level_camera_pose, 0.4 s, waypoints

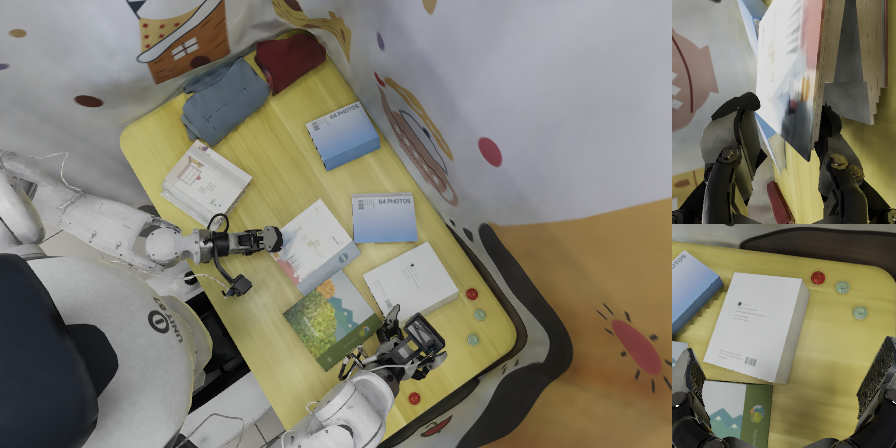R 171 886 -68, 60 59 54, 67 0 -74, 120. L -141 1023 123, 93 35 9, -34 93 -12, 38. Camera 1086, 0 99 16, 100 0 0
R543721233560559554567500426120 L465756281593535509466593488038

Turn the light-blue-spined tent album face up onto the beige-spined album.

L467755281592537509466590475000
